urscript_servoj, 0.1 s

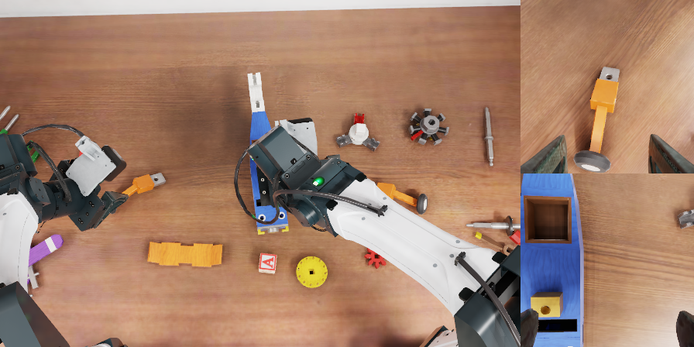R joints 41 94 64 -37 20 31, 318 -46 123, 50 -1 -87, 8 -100 5, 86. L joints 23 87 51 -39 35 67, 309 276 108, 42 -44 -79, -74 -67 -2, 52. Camera 24 20 904, 36 0 -93, -3 -100 -1
servoj([0.7137, 1.6412, 1.1201, -0.6498, 0.3444, 0.5473]) # right
rq_move(22) # right
servoj([0.4036, 1.5124, 0.8979, -0.6888, 0.6077, 1.1735]) # left
rq_move(114) # left

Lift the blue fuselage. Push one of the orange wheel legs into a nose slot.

servoj([0.7228, 1.7995, 1.3417, -0.7832, 0.2656, 0.5903]) # right
rq_move(25) # right
servoj([0.3770, 1.6299, 1.0437, -0.7957, 0.5611, 1.3041]) # left
rq_move(116) # left
